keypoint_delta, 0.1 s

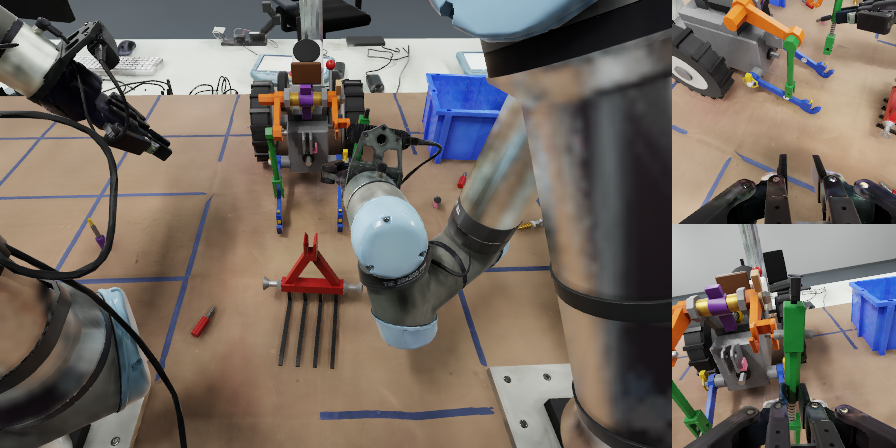R 40 404 561, -7 35 93, 99 14 2, 13. L -274 350 527, 56 79 24, 42 -3 -90, 24. Camera 562, 1 70 71, 100 -1 0

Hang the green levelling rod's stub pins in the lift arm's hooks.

R475509502518478509493469509 L500500500498500504502500496
